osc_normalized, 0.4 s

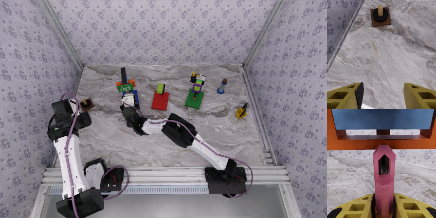R 419 201 109, 98 19 -2, 19 -98 1, 16. L 214 389 210, 57 22 -79, 36 -93 0, 43. Camera -169 -1 957, 50 0 -86, 0 -100 -1

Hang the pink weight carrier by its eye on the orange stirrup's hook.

[0.011, 0.005, -0.008, 0.000, 0.000, 0.000, 0.99, 0.000, 0.000, 0.000, 0.000, 0.000, 0.000, 0.09]
